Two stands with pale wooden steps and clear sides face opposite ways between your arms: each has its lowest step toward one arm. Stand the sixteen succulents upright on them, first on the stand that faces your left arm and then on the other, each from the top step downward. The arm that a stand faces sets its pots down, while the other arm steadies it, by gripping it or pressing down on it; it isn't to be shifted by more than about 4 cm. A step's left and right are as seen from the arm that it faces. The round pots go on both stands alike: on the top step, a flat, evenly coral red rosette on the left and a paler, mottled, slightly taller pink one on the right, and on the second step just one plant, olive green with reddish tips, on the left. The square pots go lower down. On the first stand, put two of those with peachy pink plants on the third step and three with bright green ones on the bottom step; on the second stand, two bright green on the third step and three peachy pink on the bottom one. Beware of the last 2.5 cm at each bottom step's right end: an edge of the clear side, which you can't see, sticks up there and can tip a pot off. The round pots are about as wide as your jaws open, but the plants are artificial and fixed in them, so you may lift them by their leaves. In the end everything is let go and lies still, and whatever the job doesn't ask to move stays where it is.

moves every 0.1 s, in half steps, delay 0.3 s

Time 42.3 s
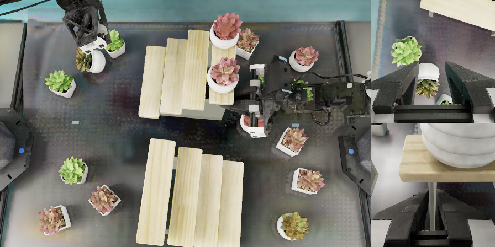C572 R525670314408538506507500600007 L462660348532594510529500404044

L463504496500486500500
L466504499499486501500
L470506498499488501500
L472508496499490501500
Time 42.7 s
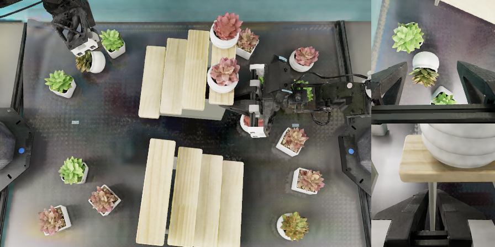C572 R525670314408538506507500600007 L457659348532594513537500407060

L472508496499490501500
L472508496500490503500
L476508498499490501500
L483508499499494501500
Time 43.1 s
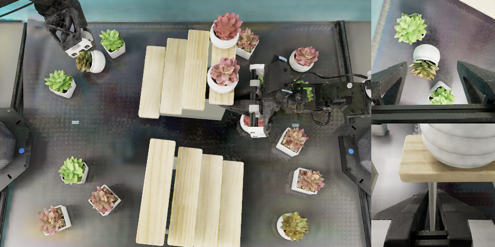C572 R525670314408538506507500600007 L453659347531594514542500409060

L487508501
L489508500
L489508500
L489510500
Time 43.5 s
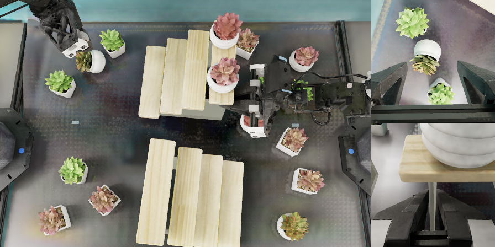C572 R525670314408538506507500600007 L452659347530594515544500410060

L492506500
L496502501
hold
hold
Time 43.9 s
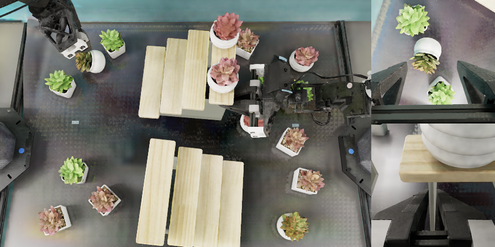C572 R525670314408538506507500600007 L451660347530594515545500411060

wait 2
L500500500490466495500
L500500500479432489500
L500500500471404483500
L501500499465392480500
L501500499462386480500
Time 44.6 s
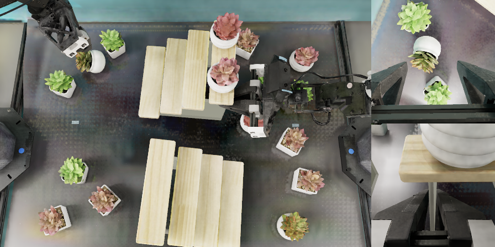C572 R525670314408538506507500600007 L450660347529594515563493423060

L503500500462386480500
L500500500464386482500
L500502500464384482500
L500500500464386482500
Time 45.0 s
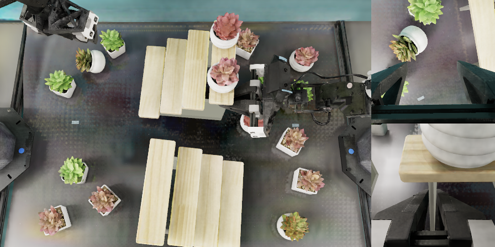C572 R525670314408538506507500600007 L450660347530594516595472489060

L500502500464386482500
L500500500464386482500
L499500499462386480500
L499502499471410486500
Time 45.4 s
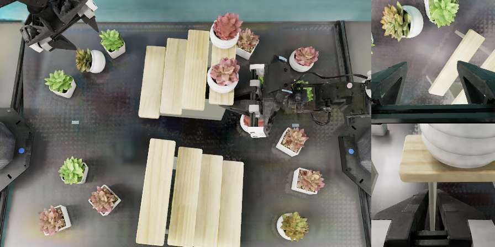C572 R525670314408538506507500600007 L450660347530594516569467564060

L499502499479434489500
L479504495480454494500
L458510490478466494500
L437524491475468494500
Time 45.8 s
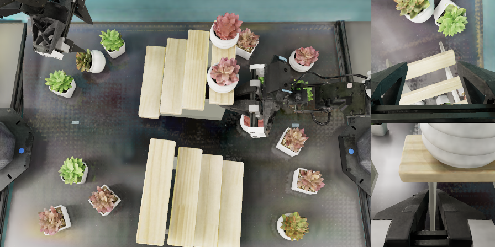C572 R525670314408538506507500600007 L450660348530594516514479597060

L435532492475468494500
L453528494482480495500
L470532495485482495500
L479538495483484497500
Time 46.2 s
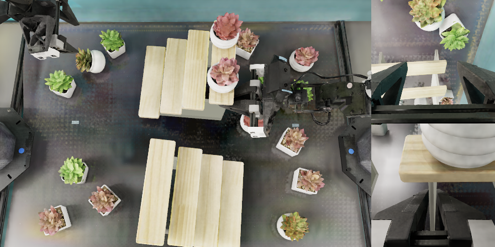C572 R525670314408538506507500600007 L441662347531594511491491599060

L482540498483484497500
L484534498487488498500
L492530497487490498500
L500528494487490498500
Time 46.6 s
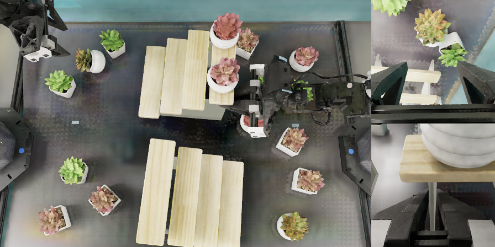C572 R525670314408538506507500600007 L436667347533594507480500598060

L503528494487490498500
L503528494489490500500
L502526496489490500500
L500526494487490498500
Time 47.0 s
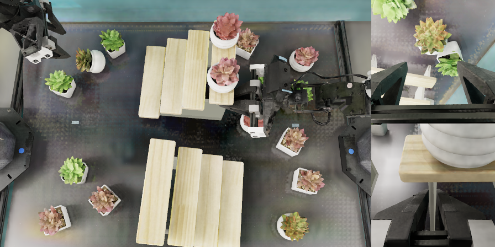C572 R525670314408538506507500600007 L436671347535594505474505596060

L500522494489492500500
L500516494492496500500
L500512492493498501500
L500510494
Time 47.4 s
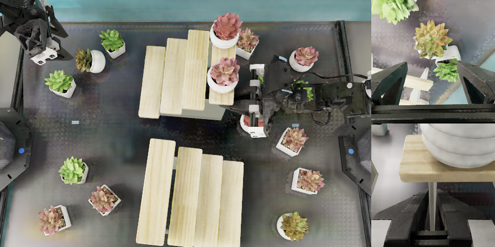C572 R525670314408538506507500600007 L436674348535593503468509594060

L500510494
L499510493
L500506494
L500504494
